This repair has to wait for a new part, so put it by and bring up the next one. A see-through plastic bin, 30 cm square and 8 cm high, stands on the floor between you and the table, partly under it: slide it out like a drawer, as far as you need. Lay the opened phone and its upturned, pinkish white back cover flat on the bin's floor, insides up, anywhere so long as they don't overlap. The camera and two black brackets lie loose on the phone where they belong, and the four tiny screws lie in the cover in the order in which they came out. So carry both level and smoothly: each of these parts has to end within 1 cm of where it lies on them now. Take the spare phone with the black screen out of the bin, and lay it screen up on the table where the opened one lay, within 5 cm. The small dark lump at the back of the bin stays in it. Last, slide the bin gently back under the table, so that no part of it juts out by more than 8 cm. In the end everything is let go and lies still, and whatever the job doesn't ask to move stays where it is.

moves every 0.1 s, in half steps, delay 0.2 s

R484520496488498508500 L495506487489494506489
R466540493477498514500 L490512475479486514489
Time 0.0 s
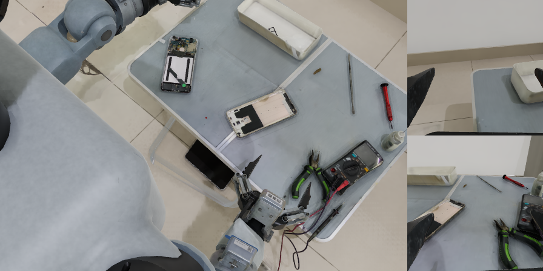C569 R533690305549524584586501449102e449635175 L492686424572524565566503425102e376682313

R456546492471498517500e526480478 L493502463478484512492e515506498
R452550494470496518500e535488480 L494500462476484511500e463488572
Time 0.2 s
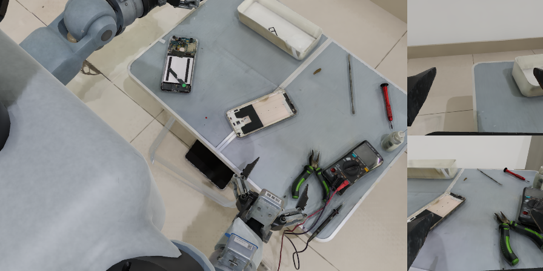C569 R530694304547534581587500450102e449634174 L490689421567534566570501429094e378683312

R449548496470494518500 L494504462477486514500
R452548494468496517500 L494506462478488518500
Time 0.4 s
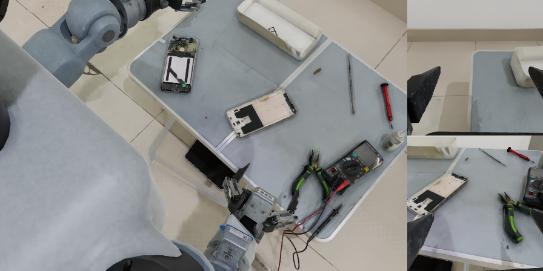C569 R524701302542550575587501451102e452633172 L489690416559545567576496436092e373681321

R455546496470496515500 L496506461478488518500e482460647
R453544498471498517500e525542512 L497504462479488516500e516476610
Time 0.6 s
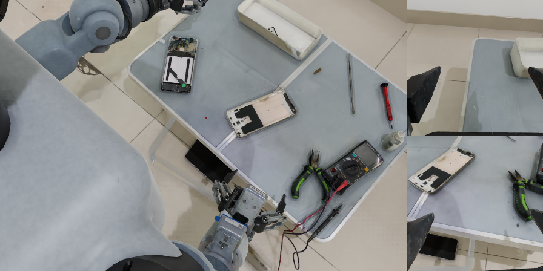C569 R520706300539559570588500452102e453634172 L487691413554553566579495439092e370678332

R453546498471498517500e526554519 L497502465479488516500
R450546501471494517500 L496504466478486515500
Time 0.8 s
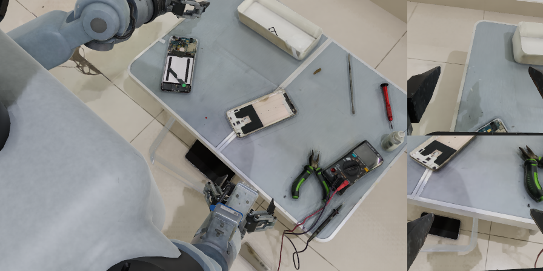C569 R515711299535570563588500452102e455638173 L486693409546562563583495444092e371676343

R455548499470496518500 L497504468477484514500e564510534
R449560488461490519500e842554551 L495508471478488507500e501424637
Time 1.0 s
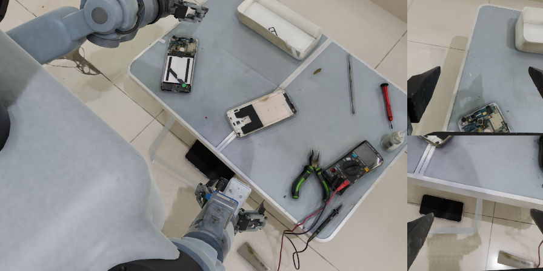C569 R510715299529578556587503451102e473645173 L485694404537572558587495451092e378676349

R464550480468490511500e745532559 L499500486488492508500
R466556475464490510500e680538582 L484498496492490517500
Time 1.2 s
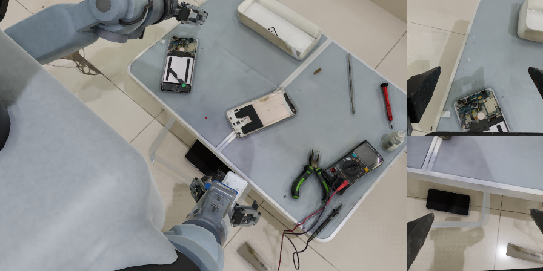C569 R506718300524582552587505452102e491648175 L486695399535577552588491454092e378669361

R463554490465492511500 L481504485484486520500e565250693
R461550510470492515500 L467512489480480525500e572302623
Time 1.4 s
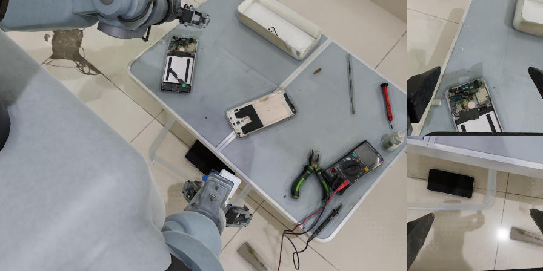C569 R501725295517591537589502454102e512654184 L486696395530582548590492457092e381646386

R462550514470494515500e574556614 L468510490478478524500e568356574
R471552520476504511500 L483504492481482518500
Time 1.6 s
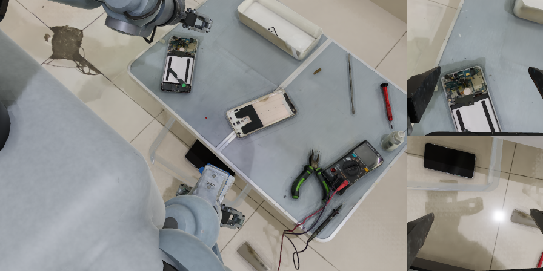C569 R496730295509596526590503456102e521659195 L482697392519589542593496464092e387629397

R470556524485514508500 L492510479479484514500
R464558518488522508500 L490516472476482511500e527468512
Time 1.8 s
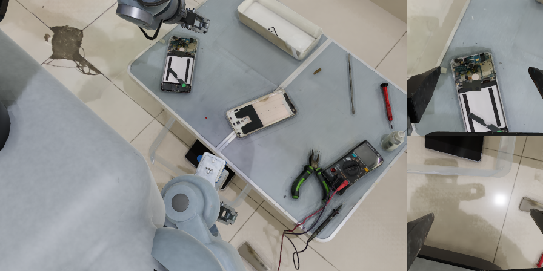C569 R493735297507598518588503453102e521666203 L481698389511593535595499470092e392622400

R467554516490524505500e495532555 L490516475478484507500
R478538512494516503500e523512549 L494512486486490503500
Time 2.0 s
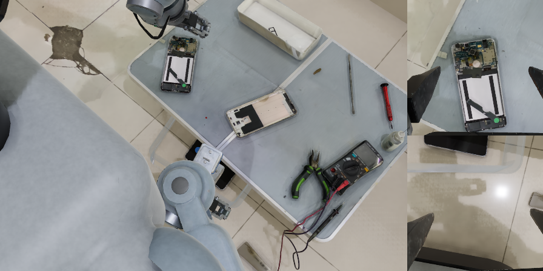C569 R488740299505599514584503445102e519670208 L480700386506596527597501476092e394619401

R488528513496510502500 L495510487487492502500e504482504
R485526516496512502500 L494512483486490503500e504478504
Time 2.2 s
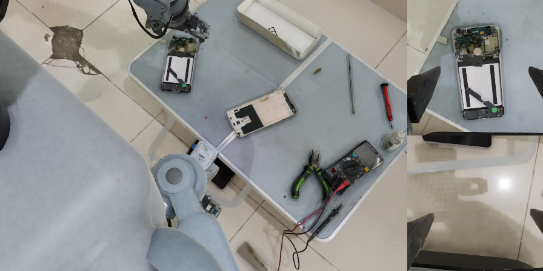C569 R486744301505599512581503441102e519672212 L479701383504598521598500479092e395618402

R485526513496512502500e513510539 L494508492490492502500
R491520510496508502500 L497508492492494500500
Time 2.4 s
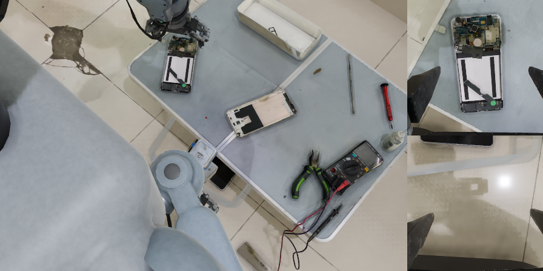C569 R485745302504599511578503438102e520673215 L478702382503598518598501482092e395617402

R493516507497506500500 L497508492493494502500
R495510506 L498506496496496502500
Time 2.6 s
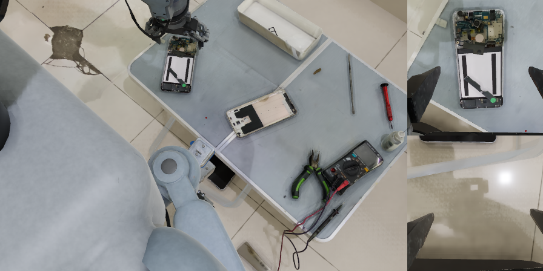C569 R483747303504599509576503435102e521674218 L478703381502599515599500484092e395617402

R496510504499504501500e518498522 L498504493494496500500
R496510507499506501500e519498523 L497506492493496502500e501490501
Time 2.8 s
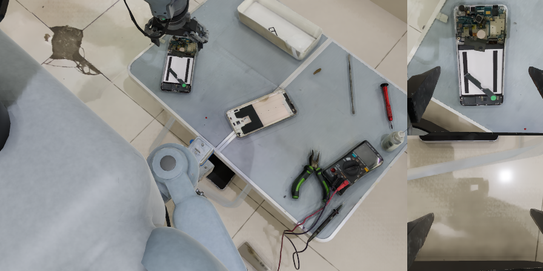C569 R483749304504600509575503434102e521674220 L478703380501599513599501485092e395617402

R499512507497506500500 L498506493493496502500e501490501
R493512507 L497506497496496502500
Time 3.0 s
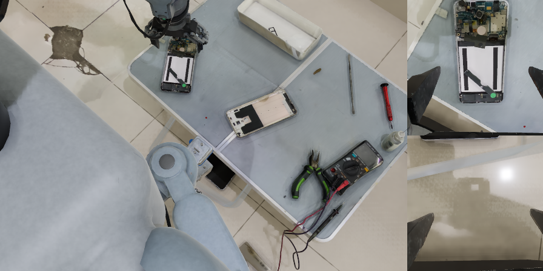C569 R482750304504600508574503432102e522674222 L477704378501600510599501486092e395617402

R496508504 L500504497
Re507498507
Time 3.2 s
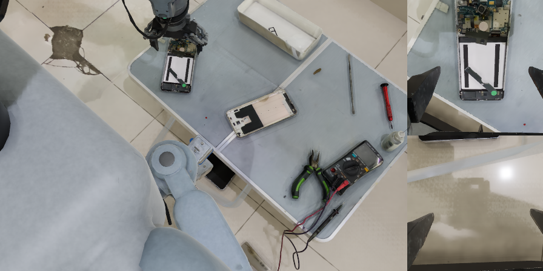C569 R481751305503600507573503431102e522675223 L477704378500600508599501488092e395616402

Re509496505
hold
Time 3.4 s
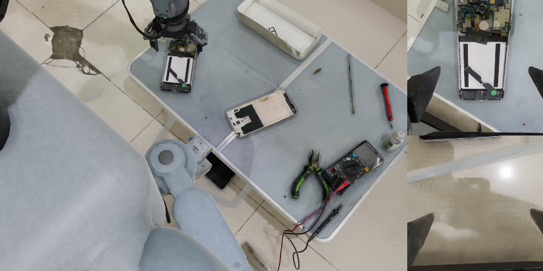C569 R481751305503600507573502431102e523675224 L477704378500600508599501488092e395616402

hold
hold
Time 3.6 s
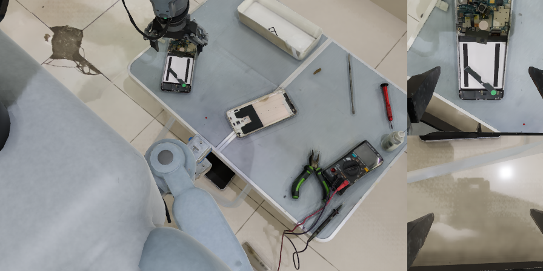C569 R481751305504600507573502431102e523674224 L477704378500600508599501488092e395616402

R513512515512502490500 L500524500
R528524531523502478500 L500550500
R525532529524500474500 L496554502
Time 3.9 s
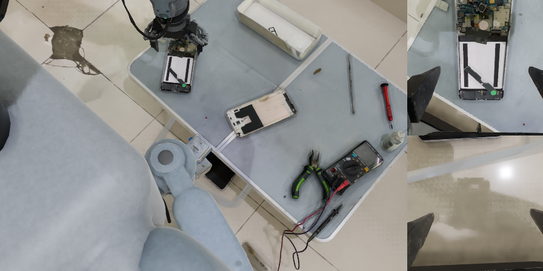C569 R484752309510599514572503431102e523674223 L478707378501600508599500488092e395617402

R522534529526498475500 L496544502
R521534527524498476500 L499532501
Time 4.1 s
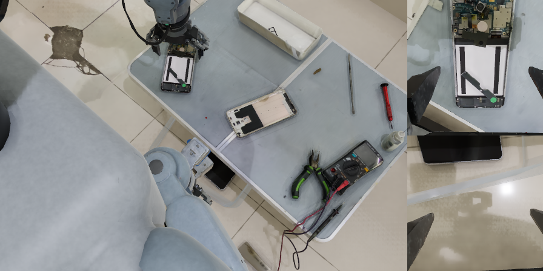C569 R487756313520595524572503431102e522674222 L478712378500600508599501488092e396619402

R524536527523498475500 L497526500
R525546529519500479500e469514493 L499514501499500501467e496516496
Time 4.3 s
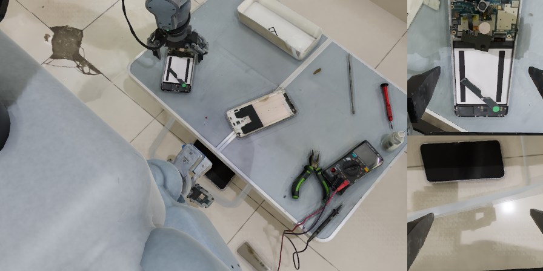C569 R490759317528590533573503431102e521675222 L478715378500600508599501488092e396620401

R525556529514500485500e466516499 L499504501499500501467e496512496
R534558528512502487500 L501498501500500500476
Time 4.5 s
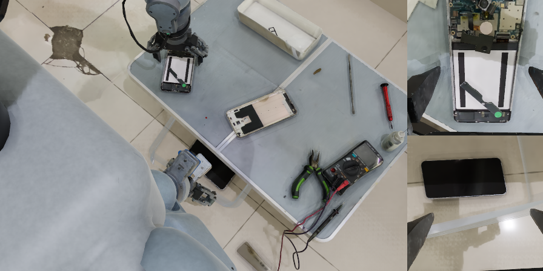C569 R492762320533586539573503432102e519676222 L477717378500600508599501488083e396621401

R513542504501500496500 L499476499500516500488
R486526477488500508500 L497454497500530500487
